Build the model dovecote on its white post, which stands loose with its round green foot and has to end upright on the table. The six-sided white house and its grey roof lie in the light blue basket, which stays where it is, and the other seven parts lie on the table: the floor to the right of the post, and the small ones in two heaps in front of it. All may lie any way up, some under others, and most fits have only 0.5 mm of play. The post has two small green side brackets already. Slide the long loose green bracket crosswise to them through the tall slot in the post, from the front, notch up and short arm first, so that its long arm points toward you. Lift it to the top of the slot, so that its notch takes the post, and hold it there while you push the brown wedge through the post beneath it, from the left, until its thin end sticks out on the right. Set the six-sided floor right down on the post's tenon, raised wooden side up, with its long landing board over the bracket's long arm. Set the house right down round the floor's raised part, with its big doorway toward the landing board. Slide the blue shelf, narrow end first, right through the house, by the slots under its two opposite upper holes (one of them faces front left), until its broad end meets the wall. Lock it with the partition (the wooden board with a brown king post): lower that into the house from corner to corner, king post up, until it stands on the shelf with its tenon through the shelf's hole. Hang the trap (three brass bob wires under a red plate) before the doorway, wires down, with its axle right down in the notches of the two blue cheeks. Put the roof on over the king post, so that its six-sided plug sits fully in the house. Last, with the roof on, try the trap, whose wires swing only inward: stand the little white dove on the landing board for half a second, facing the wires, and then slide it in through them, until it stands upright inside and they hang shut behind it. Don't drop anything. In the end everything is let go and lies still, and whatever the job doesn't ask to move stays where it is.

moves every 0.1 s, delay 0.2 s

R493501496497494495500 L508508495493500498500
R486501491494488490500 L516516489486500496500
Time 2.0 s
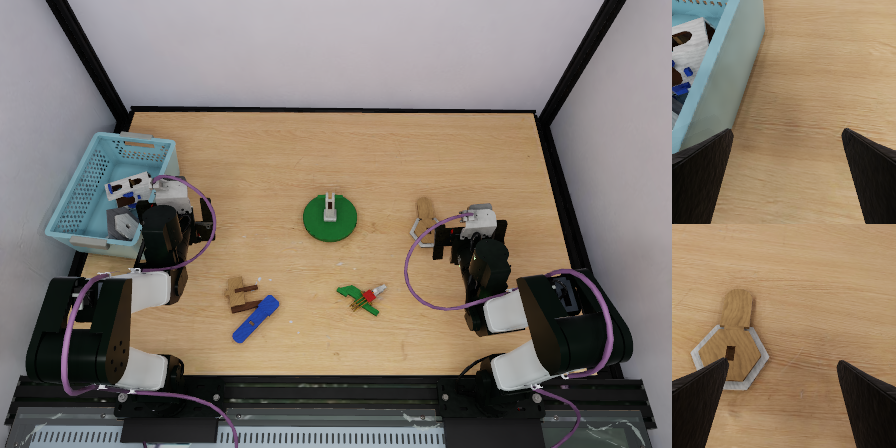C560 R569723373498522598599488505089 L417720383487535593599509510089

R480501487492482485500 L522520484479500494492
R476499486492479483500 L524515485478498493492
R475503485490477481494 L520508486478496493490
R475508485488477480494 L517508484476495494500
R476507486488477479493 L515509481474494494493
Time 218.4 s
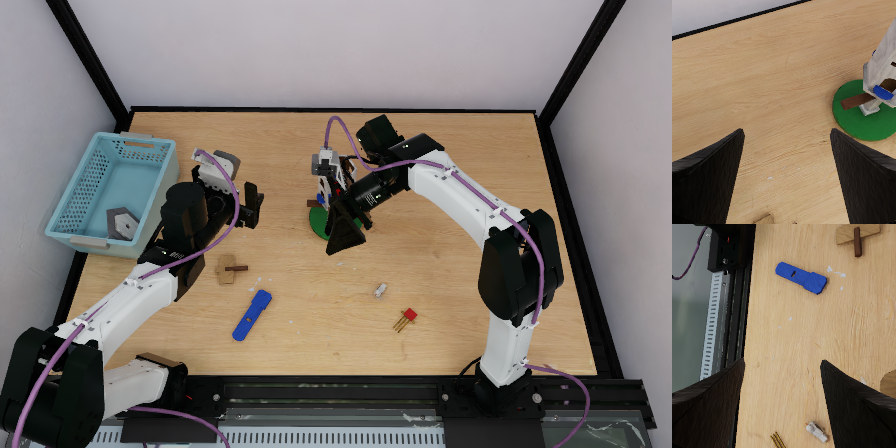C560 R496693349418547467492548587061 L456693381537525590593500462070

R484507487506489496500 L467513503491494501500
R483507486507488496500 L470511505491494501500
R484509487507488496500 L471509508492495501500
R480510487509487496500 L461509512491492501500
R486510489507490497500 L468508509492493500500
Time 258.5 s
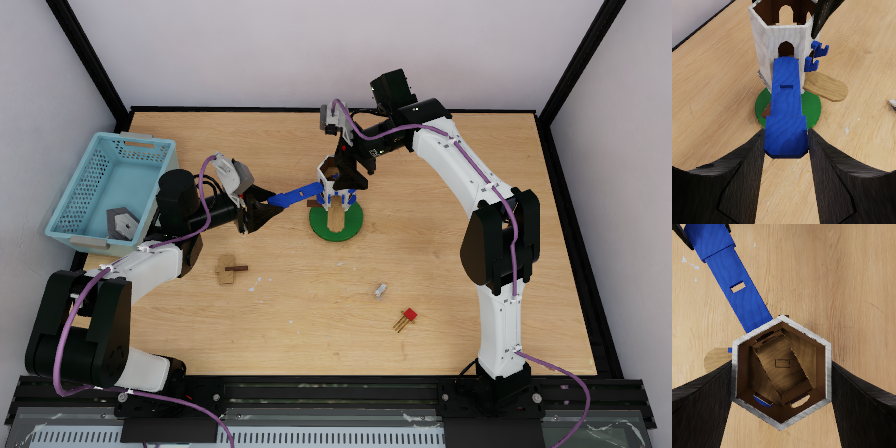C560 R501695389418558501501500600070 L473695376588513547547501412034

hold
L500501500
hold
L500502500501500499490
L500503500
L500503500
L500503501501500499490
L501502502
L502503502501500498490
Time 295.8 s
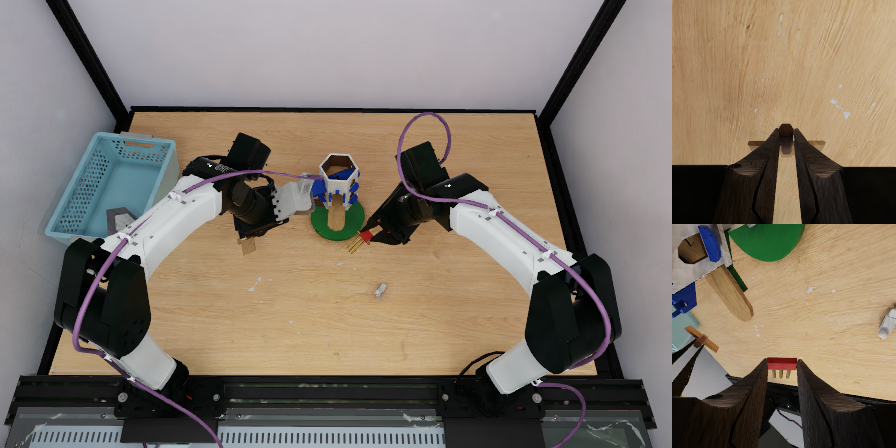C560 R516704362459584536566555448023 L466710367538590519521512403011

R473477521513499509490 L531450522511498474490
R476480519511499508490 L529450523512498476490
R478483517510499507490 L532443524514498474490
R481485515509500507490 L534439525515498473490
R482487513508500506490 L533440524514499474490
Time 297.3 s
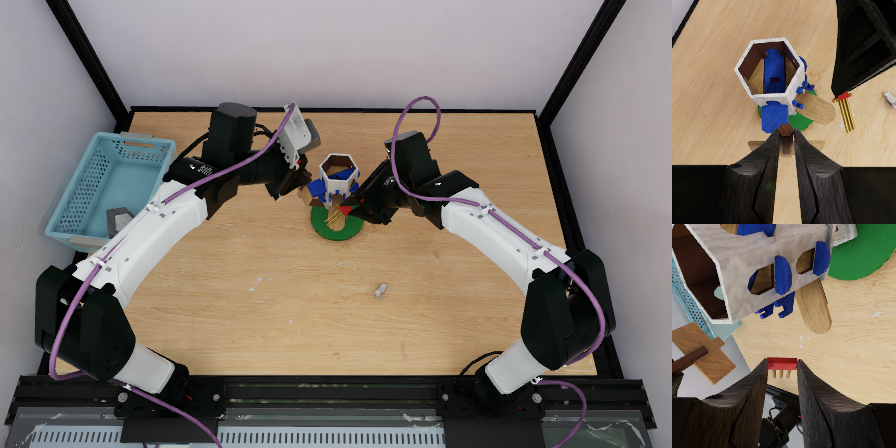C560 R506695371449571549559570461023 L490677379579545543543511410011

R500501498 L529469526513501484490
R501502498 L523474523512501486490
R501502498 L519479520511501489490
R501502498 L516484518510501491490
R501502498 L514489515509502492490
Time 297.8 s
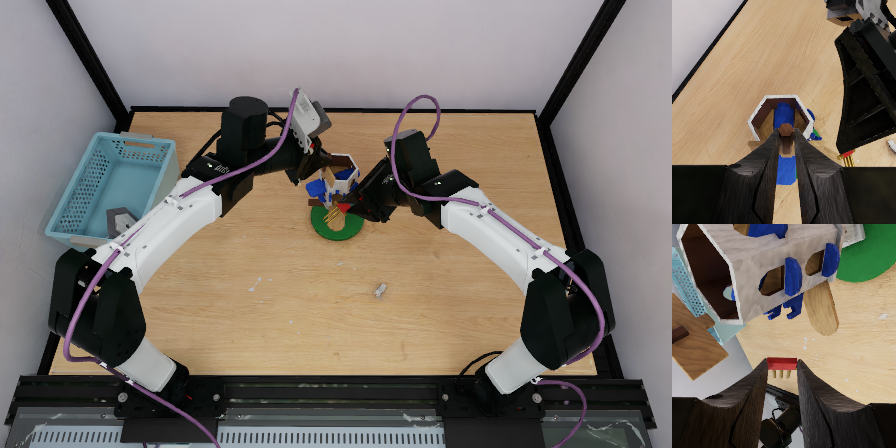C560 R506694372449570550559571461023 L499673386583530546545510411011

R501502498 L513491514509502493490
R501502498 L513493513508501493490
R501502498 L512495513507501494490
R501501498 L511494511507501494490
R501502499 L509492510507501495490
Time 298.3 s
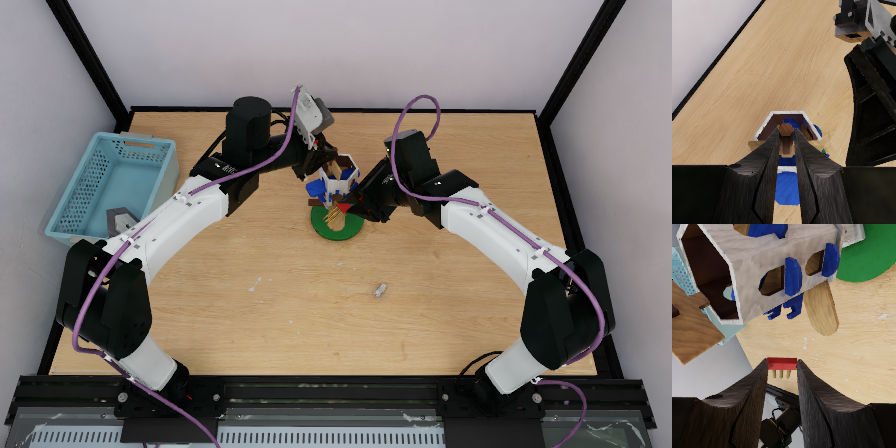C560 R506694372449570550559571461023 L502673389584525547546510412011

R501502499 L507490509507501495490
R501501499 L507489508507501496490
R501501499 L507490507506501496490
R501501499 L506491507506501496490
R501501499 L506491507506501497490
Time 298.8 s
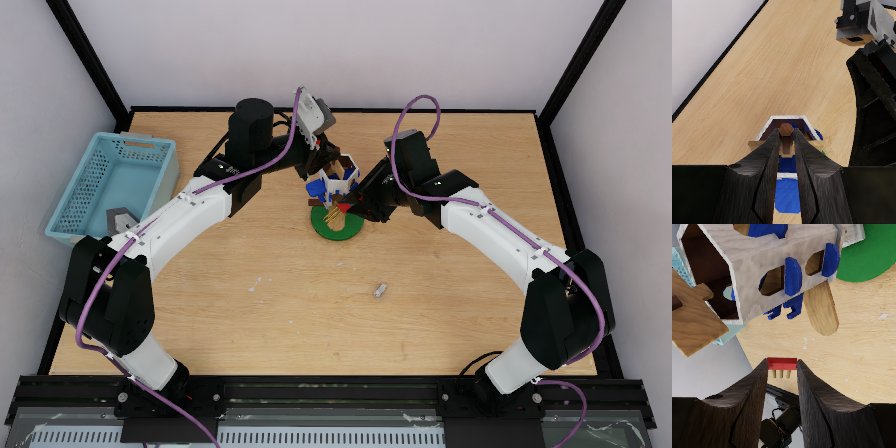C560 R506694372449570550559571461023 L503673390585524547546510412011

R501501499 L504490505505501497490
L503491503504501498490
L502491501503501498490
L501493500
L501496499
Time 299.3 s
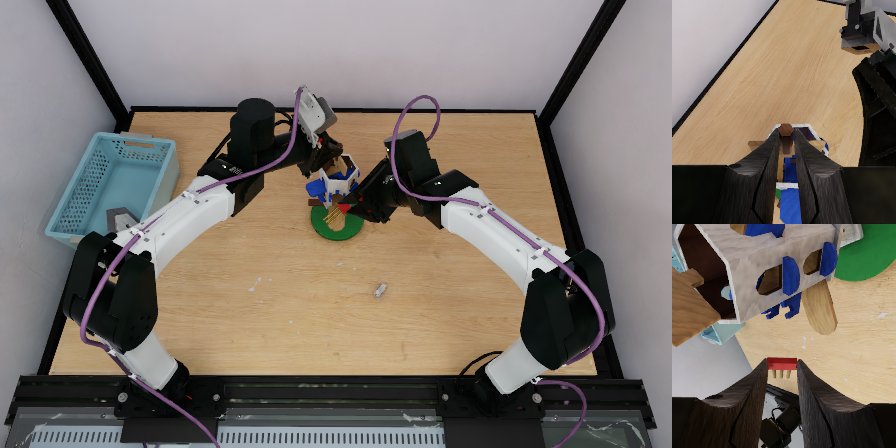C560 R506695371449570550559571461023 L504672392585520548546513412011

L501497499
hold
hold
L499500500
L498502501
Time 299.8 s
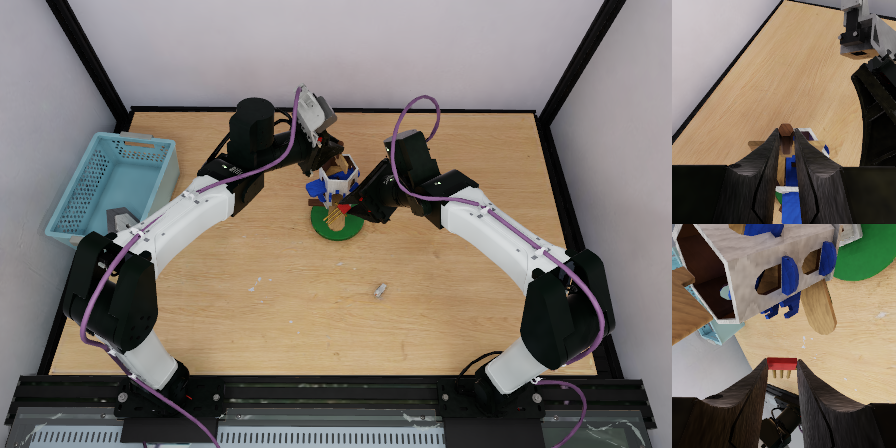C560 R506695371449570550559571461023 L504671392586519547546513412011

L498504502
L498506502499500499490
L497508502
L497510502498500499490
L496514502
L496516502497500500490
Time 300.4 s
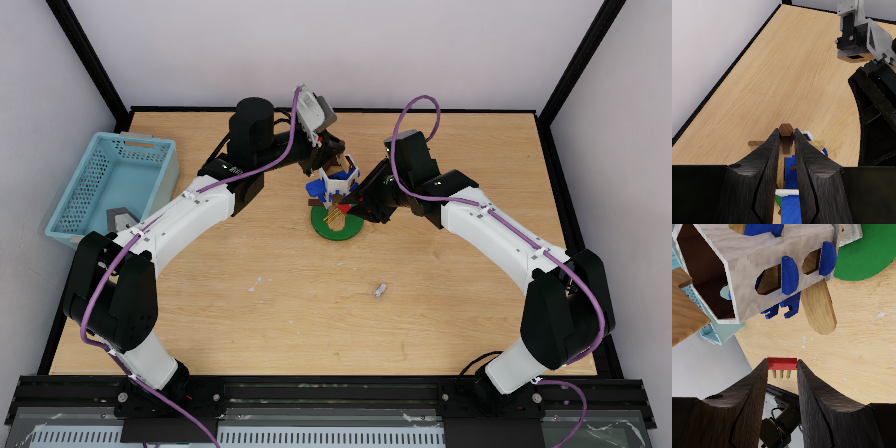C560 R506695371449570550559571461023 L505671391587517546545513412011

L496516502497500501490
L496514502
L496512501
L495510501
L495510502
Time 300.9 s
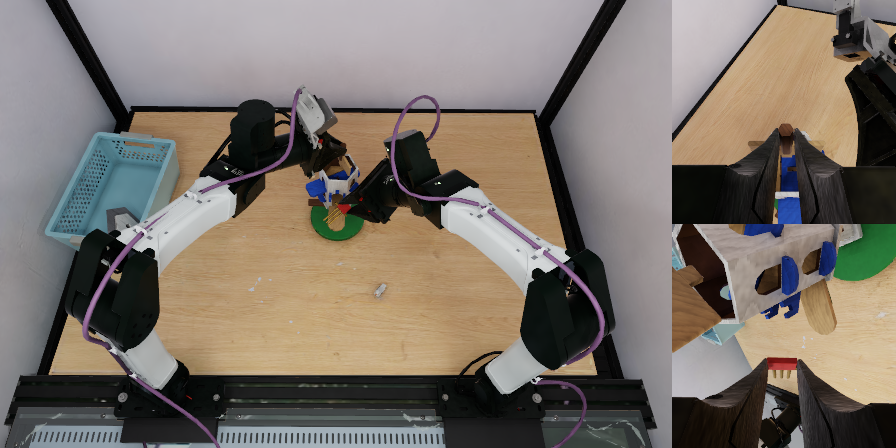C560 R506695371449570550559571461023 L506672391588517545543512411011

L495509502
L496506502
L496504502
L497502502
L498501501
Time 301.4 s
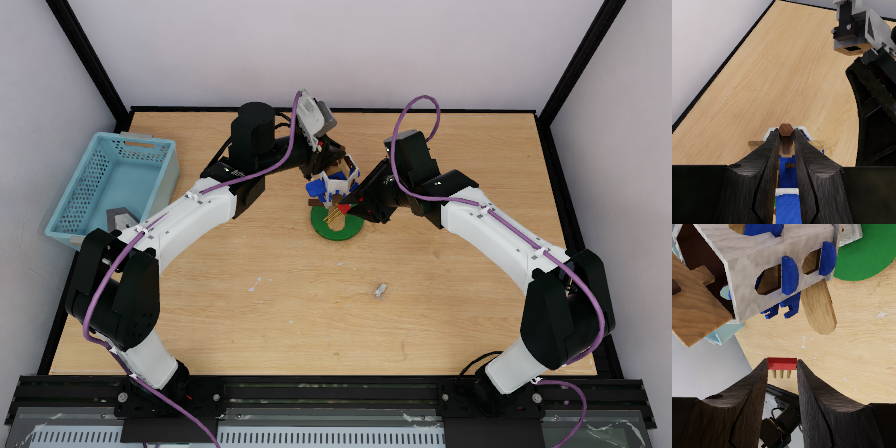C560 R506695371449570550559571461023 L505674391588518545543511411011

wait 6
L500501500500501499490
hold
L500502501
L500501501498501499490
hold
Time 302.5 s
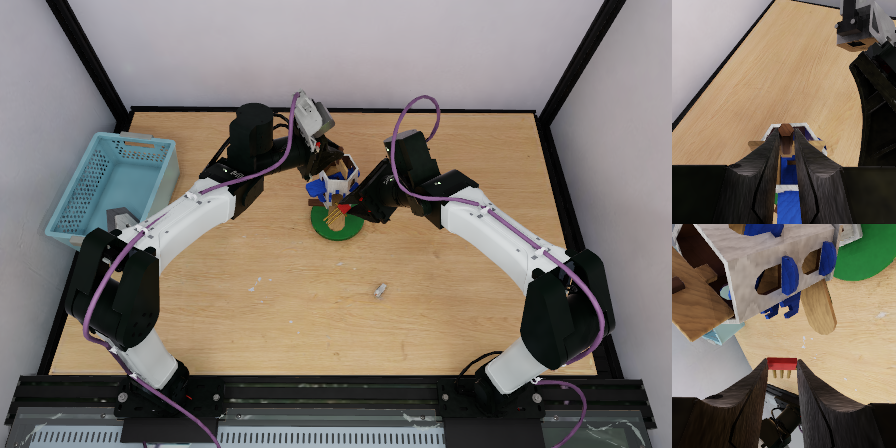C560 R506695371449570550559571461023 L504675391587518545544511411011

L500500500497501498490
L500499500498501498490
hold
hold
hold
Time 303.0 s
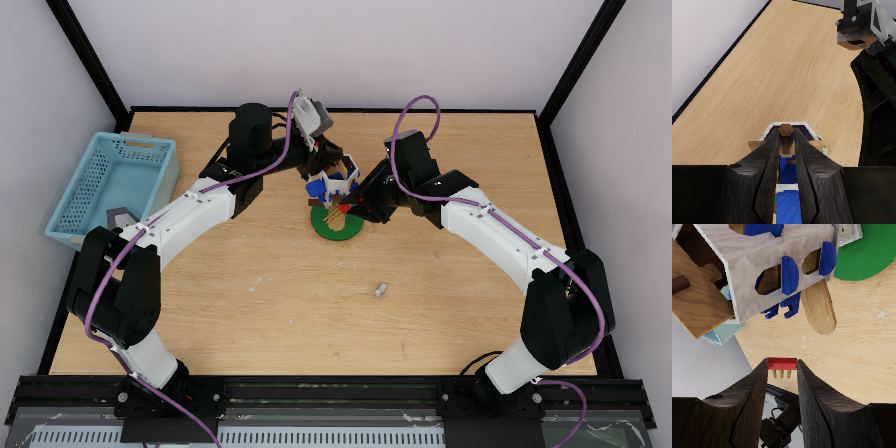C560 R506695371449570550559571461023 L504676392588518544543508410011

hold
hold
hold
hold
L500499501499500499490
